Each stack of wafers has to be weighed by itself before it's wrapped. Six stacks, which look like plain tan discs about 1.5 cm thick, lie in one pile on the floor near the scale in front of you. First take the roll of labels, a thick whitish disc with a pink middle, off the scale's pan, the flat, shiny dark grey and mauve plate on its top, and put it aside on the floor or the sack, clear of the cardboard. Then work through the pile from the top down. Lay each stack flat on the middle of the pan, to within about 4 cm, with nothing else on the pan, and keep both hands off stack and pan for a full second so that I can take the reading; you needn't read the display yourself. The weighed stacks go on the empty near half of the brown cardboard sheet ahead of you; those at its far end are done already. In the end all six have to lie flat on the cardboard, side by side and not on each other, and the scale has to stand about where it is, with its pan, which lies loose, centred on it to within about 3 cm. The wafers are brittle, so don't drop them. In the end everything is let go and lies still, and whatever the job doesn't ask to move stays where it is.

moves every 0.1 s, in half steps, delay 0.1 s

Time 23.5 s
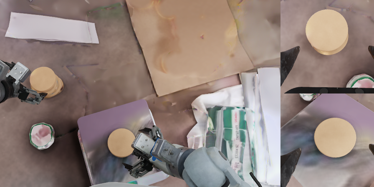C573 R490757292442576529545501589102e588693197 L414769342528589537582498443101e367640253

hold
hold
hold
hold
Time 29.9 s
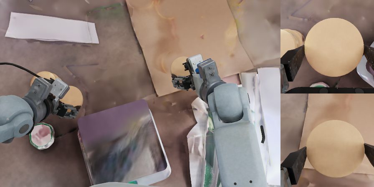C573 R534772358474576559592501539083e559703224 L444767329527588538582500443084e369646253

R547526553500518498490 L564492448
R547526553500520500490 L562492448
R543522553500520500490e504492552 L564494448
R545524553500518500490e517490554 L562494448
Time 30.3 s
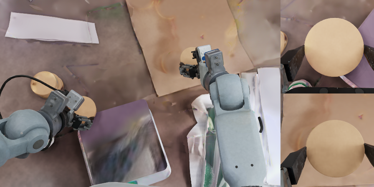C573 R543777368483576562597501525083e559703233 L455766320527588538582500443084e370649252

R547524555500514498490 L564494448
R545524553498516500490 L562492448
R545522555500516500490 L564492448
R543522555500514500490e520478564 L562492448
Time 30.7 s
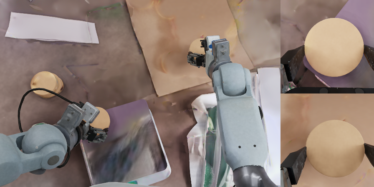C573 R552782379490576564599501514083e560700243 L465764311527588538582500443084e372654252

R545524551500514500490e526474567 L562494448
R532516530500506496490 L540496465
R523518525498506498490 L537498469
R526520529500506500490 L533500472e514518512
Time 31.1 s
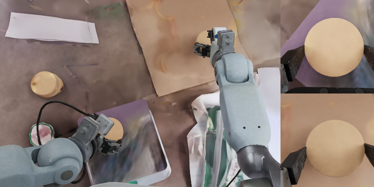C573 R559787387496577564600501506083e563696255 L474763303527588538582500443084e375660252

R528516533500506500490e516474550 L542500465e516520514
R516510518e520482532 L526498481
R515514510 L521504489
R511518511 L517512490
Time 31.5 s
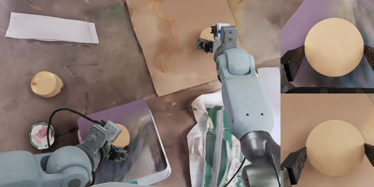C573 R562789392497576564600501503083e565692262 L479763299528589537582499443084e377663253

R509518509 L517516488
R505514507 L511516489
R503512508 L511512491
R505512507 L511512493e508504513
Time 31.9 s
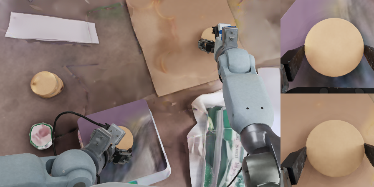C573 R564792393497576564600501503083e565690266 L482765297528588537582499443084e379665253

R505512507e507482527 L511512491e508504515
R505510505e509482523 L509508495
R510506503500500496519 L506506497500500498519
R508504501500502498519 L504504500500500498519
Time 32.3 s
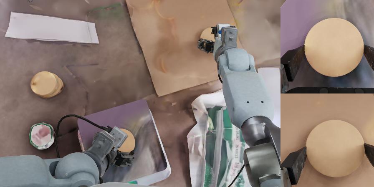C573 R564795394497577564600501503085e565687270 L483767296528588537582498443086e380666255

R502500502500500500516 L502504500500500500515
R500500502500500500505 L500504500500500502505
hold
L504502498
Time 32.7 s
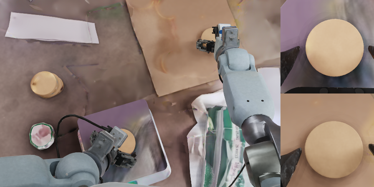C573 R565795395498577564600501503101e565687270 L483767296528588538582498443101e380666255

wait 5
R495480495 L493482507
R493460489 L485462512
R481452476502494502500 L465460528
R469454463502490502500 L453470540
